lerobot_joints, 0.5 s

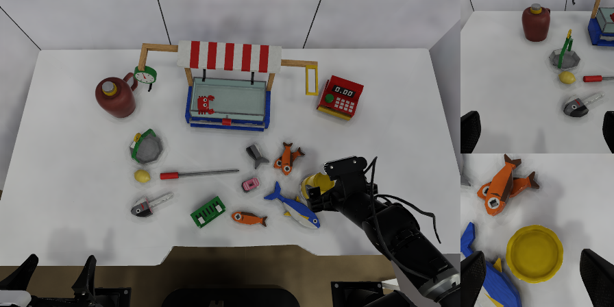R joints 21 67 -37 -9 33 15, 263 -221 99, 49 13 -86, 23 -97 -1, 77. L joints -2 1 -30 0 63 -1, 110 303 195, 86 -4 -51, -3 -100 2, 100. Camera 127 2 757, 31 -1 -95, -2 -100 0
{"right_j1.pos": 21.4, "right_j2.pos": 67.2, "right_j3.pos": -36.6, "right_j4.pos": -9.1, "right_j5.pos": 33.2, "right_j6.pos": 15.3, "right_grip.pos": 77, "left_j1.pos": -2.0, "left_j2.pos": 0.6, "left_j3.pos": -29.8, "left_j4.pos": 0.3, "left_j5.pos": 62.9, "left_j6.pos": -1.1, "left_grip.pos": 100}

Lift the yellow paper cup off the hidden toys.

{"right_j1.pos": 20.9, "right_j2.pos": 71.1, "right_j3.pos": -34.8, "right_j4.pos": -11.2, "right_j5.pos": 28.1, "right_j6.pos": 17.1, "right_grip.pos": 77, "left_j1.pos": -2.0, "left_j2.pos": 0.6, "left_j3.pos": -29.8, "left_j4.pos": 0.3, "left_j5.pos": 62.9, "left_j6.pos": -1.1, "left_grip.pos": 100}
